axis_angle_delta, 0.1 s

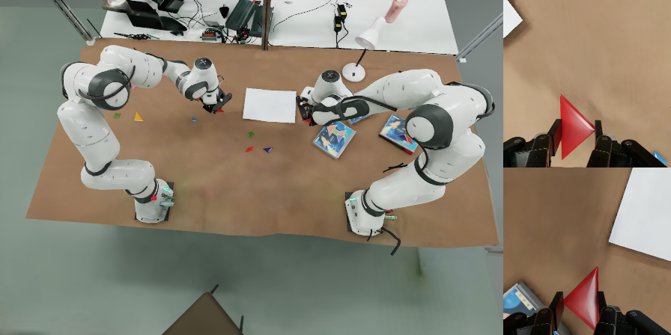R 422 -256 79, -1 -1 -100, 96 29 -1, 40. L 478 256 57, 0 -1 -100, -77 64 -1, 40. Camera -209 18 1172, 31 2 -95, 6 -100 0

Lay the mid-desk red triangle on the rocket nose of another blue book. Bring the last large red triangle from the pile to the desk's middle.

right position: 1.8 -6.3 0.1; rotation: 0.13 0.06 0.99 3.0; gripper: 0.0
left position: -2.5 -6.6 0.0; rotation: 0.11 0.02 -0.99 5.5; gripper: 0.0
